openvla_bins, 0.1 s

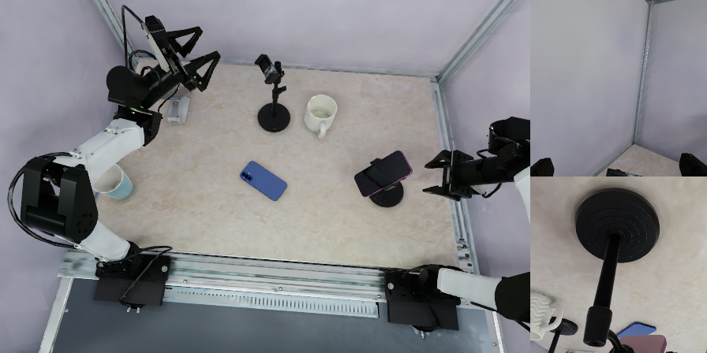R 423 5 755, -39 12 91, -20 96 -21, 60. L -130 -286 634, 80 -58 -12, 49 76 -44, 91. Camera 883, 1 -37 -93

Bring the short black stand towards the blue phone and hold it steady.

128 132 139 124 127 135 167 128 128 128 128 128 128 255
